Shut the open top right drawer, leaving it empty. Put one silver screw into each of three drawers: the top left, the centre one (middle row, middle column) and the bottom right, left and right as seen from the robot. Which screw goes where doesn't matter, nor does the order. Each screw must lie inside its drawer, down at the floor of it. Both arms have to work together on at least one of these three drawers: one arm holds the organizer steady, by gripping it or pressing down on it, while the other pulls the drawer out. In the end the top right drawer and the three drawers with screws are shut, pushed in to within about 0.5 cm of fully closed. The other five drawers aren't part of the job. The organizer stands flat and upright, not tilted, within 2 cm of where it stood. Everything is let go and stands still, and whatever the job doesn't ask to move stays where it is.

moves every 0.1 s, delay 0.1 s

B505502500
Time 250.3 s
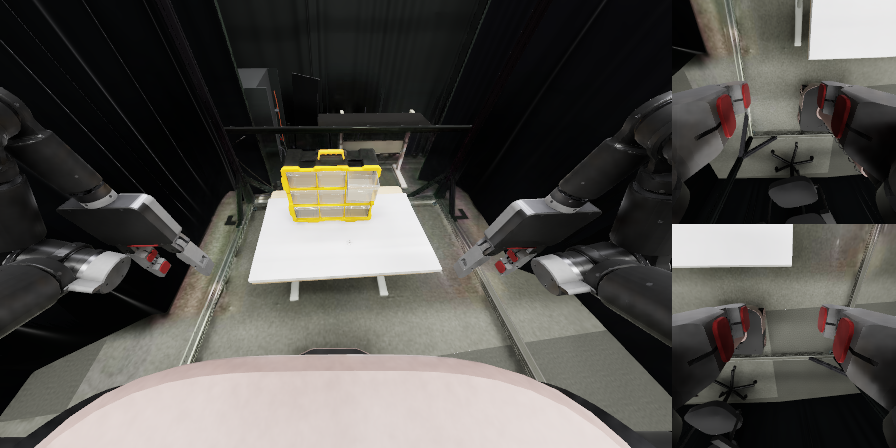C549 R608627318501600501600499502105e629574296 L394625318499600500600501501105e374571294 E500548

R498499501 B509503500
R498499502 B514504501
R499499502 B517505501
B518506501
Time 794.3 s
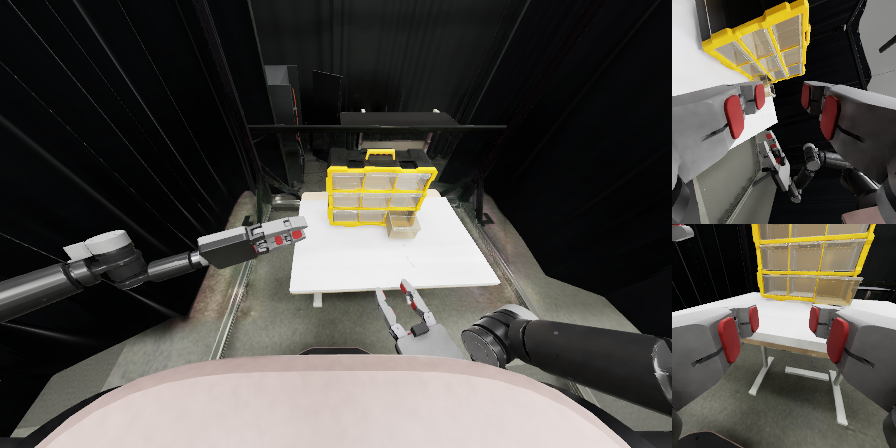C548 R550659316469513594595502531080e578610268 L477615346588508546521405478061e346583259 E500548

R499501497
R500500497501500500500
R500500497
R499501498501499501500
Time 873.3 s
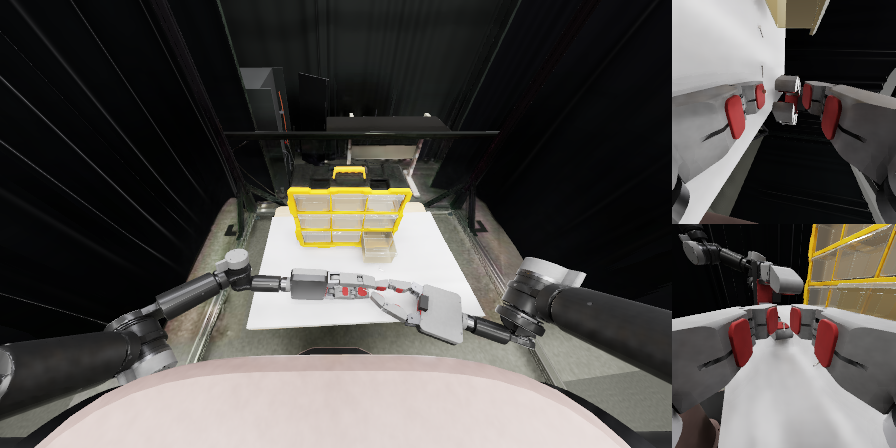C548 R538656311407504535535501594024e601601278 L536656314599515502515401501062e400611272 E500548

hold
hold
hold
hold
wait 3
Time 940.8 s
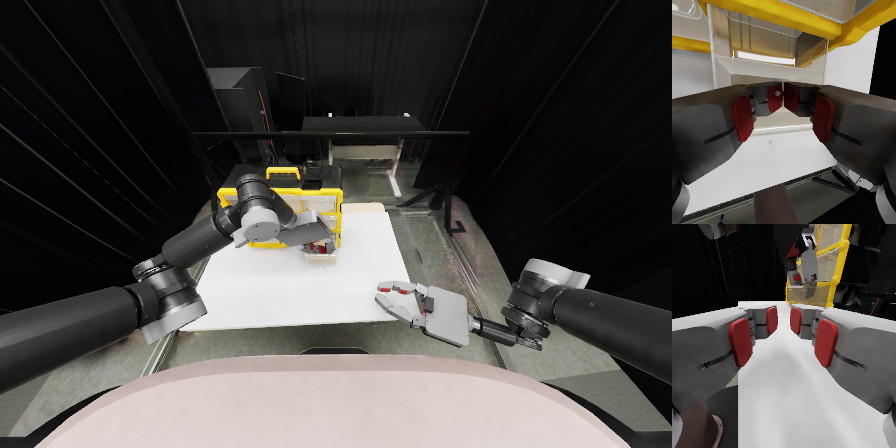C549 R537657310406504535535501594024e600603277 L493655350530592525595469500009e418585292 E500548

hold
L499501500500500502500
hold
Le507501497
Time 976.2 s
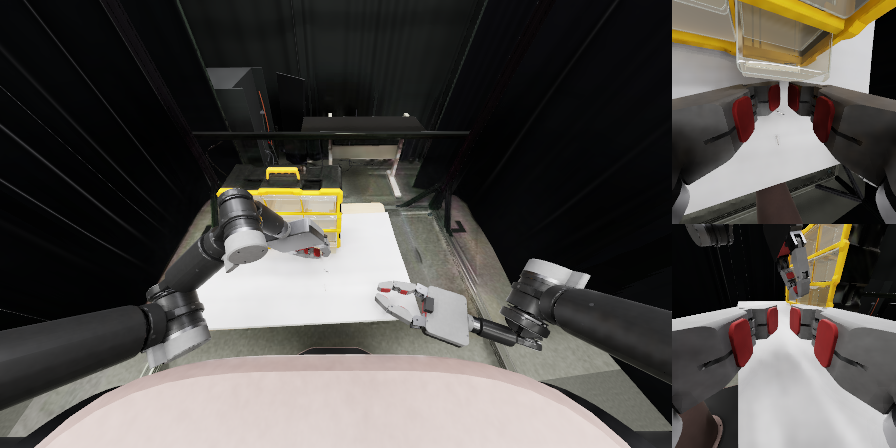C549 R537657310406504535535501594024e600603277 L489653347531590531594467499019e420597284 E500548

L499500506
L500500506
L500500507
L499499507
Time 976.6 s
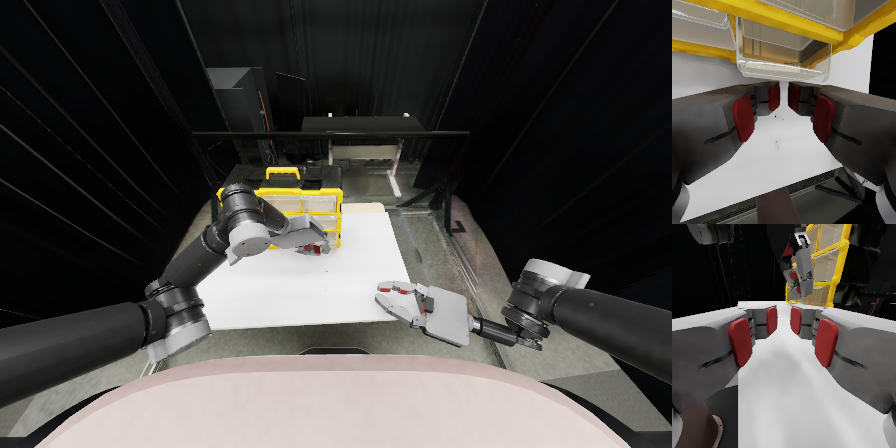C549 R537657310406504535535501594024e600603277 L489653350531590531594467499019e419595286 E500548

L500500506
L500500505e495495505
L500500505e494495505
L498500505
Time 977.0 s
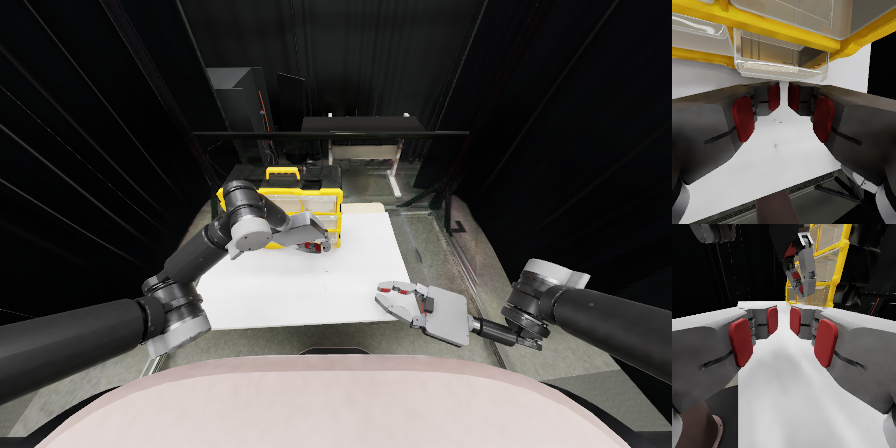C549 R537657310406504535535501594024e600603277 L489653352532590531594467499019e419593287 E500548

L499500504
L500500504
L500500503
L500499503
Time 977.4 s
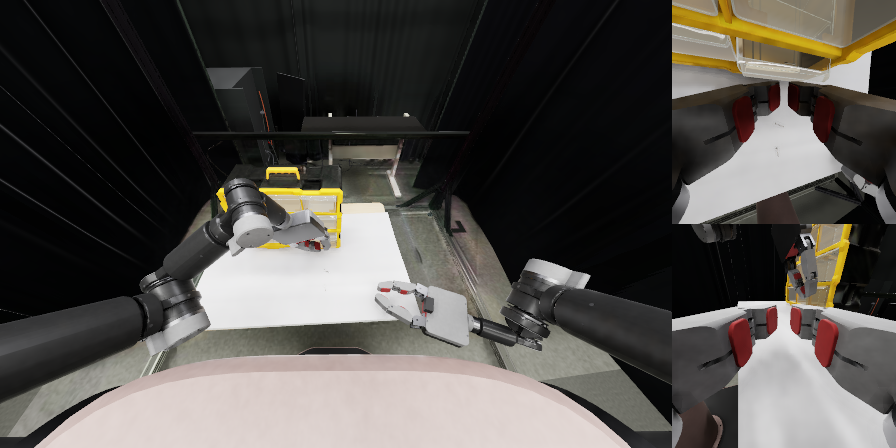C549 R537657310406504535535501594024e600603277 L489653354531590531594467499019e418592288 E500548

L500499503
L500500503
L500500502
L500500502
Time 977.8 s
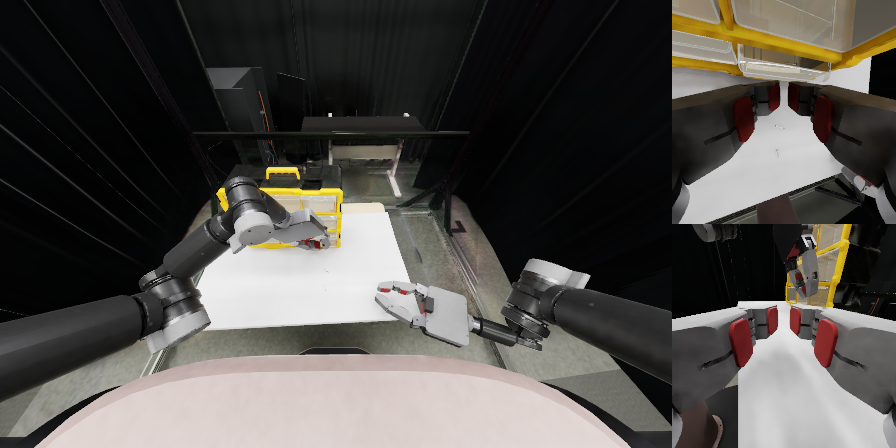C549 R537657310406504535535501594024e600603277 L489653355531590531594467500019e418591288 E500548

L500500503
L500500503
L500500502
L500500502e495496503
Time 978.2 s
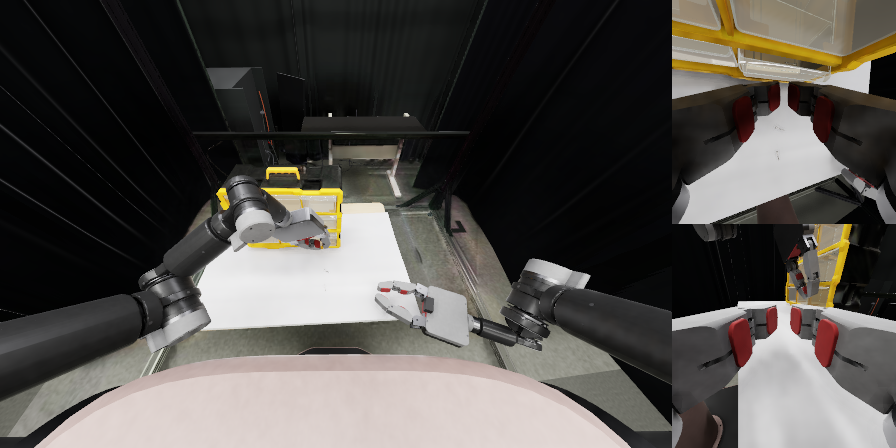C549 R537657310406504535535501594024e600603277 L489653356531590531594467500019e418591289 E500548

L500500502e495496504
L499500503
L500500502
hold
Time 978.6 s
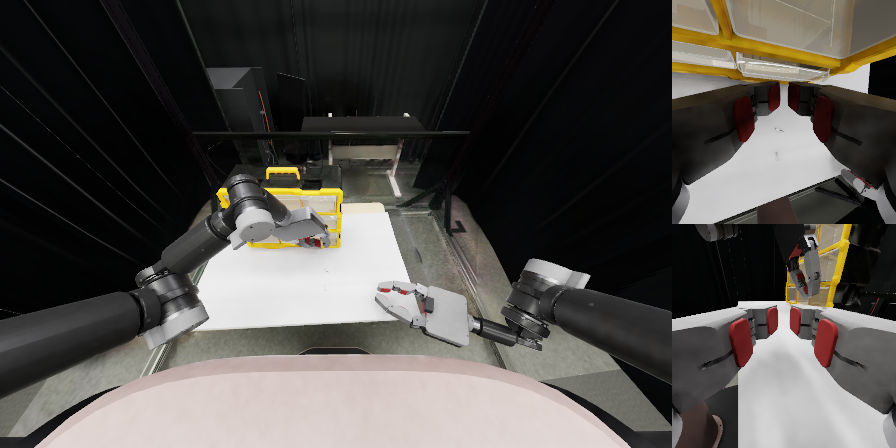C549 R537657310406504535535501594024e600603277 L489653357531590531594467499019e417589290 E500548

hold
hold
hold
hold
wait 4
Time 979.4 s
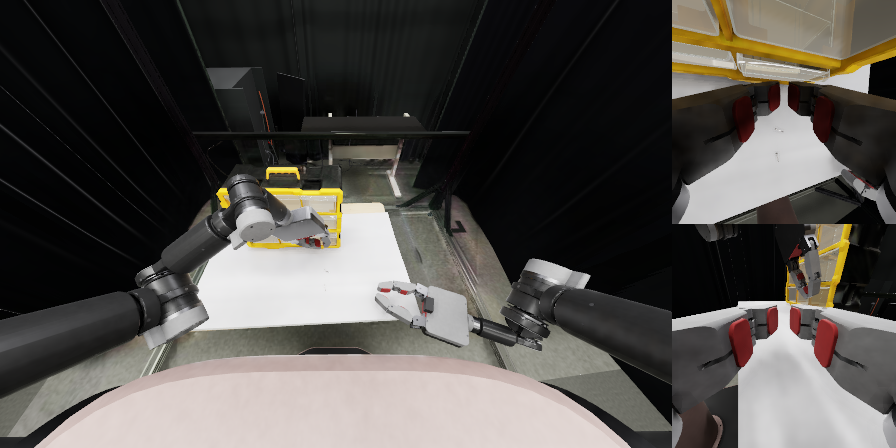C549 R537657310406504535535501594024e600603277 L489653357531590531594467499019e417589290 E500548

hold
hold
hold
hold
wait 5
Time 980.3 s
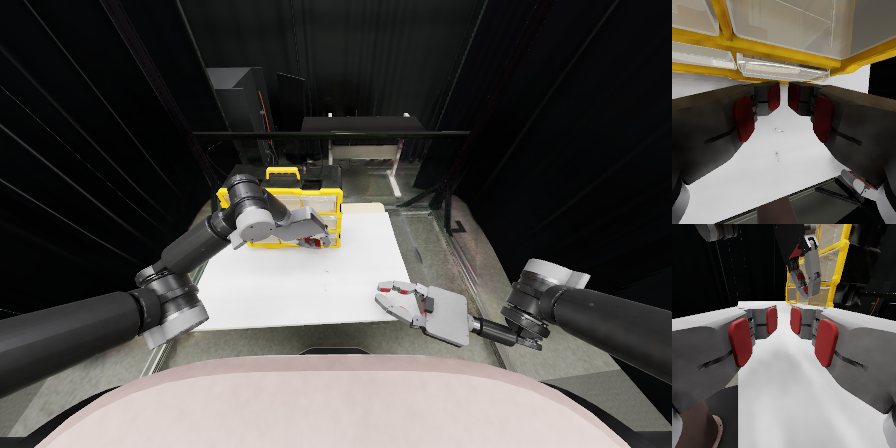C549 R537657310406504535535501594024e600603277 L489653357531590531594467499019e417589290 E500548

hold
hold
hold
hold
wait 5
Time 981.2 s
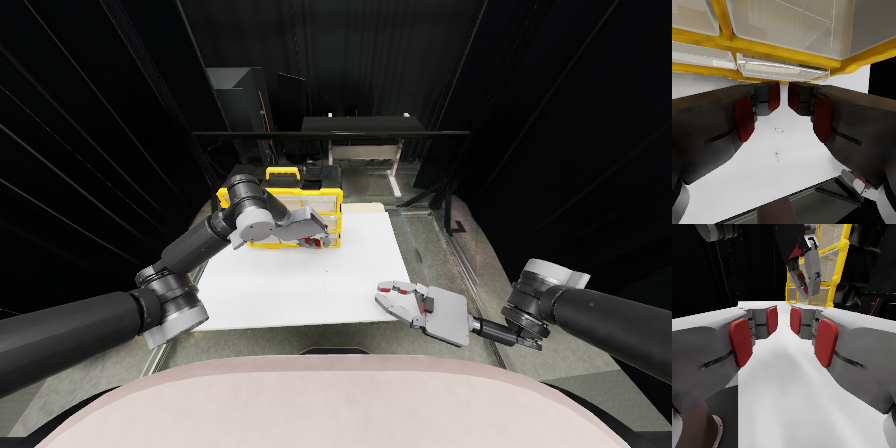C549 R537657310406504535535501594024e600603277 L489653357531590531594467499019e417589290 E500548

hold
hold
hold
hold
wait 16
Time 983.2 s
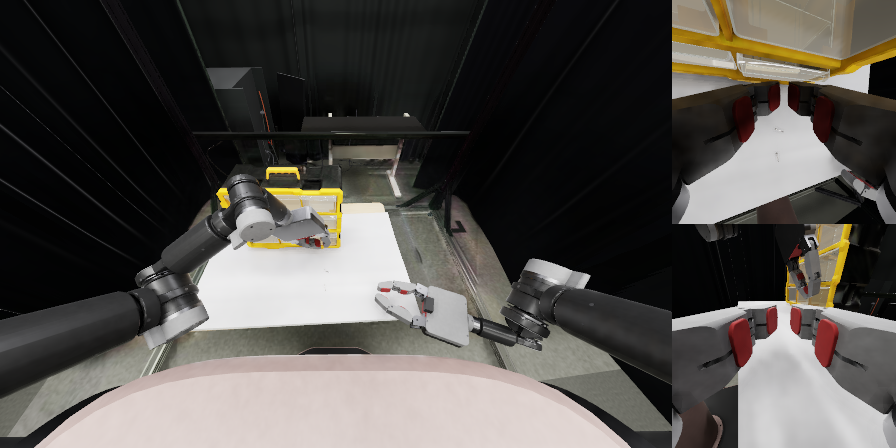C549 R537657310406504535535501594024e600603277 L489653357531590531594467499019e417589290 E500548

hold
hold
hold
hold
hold
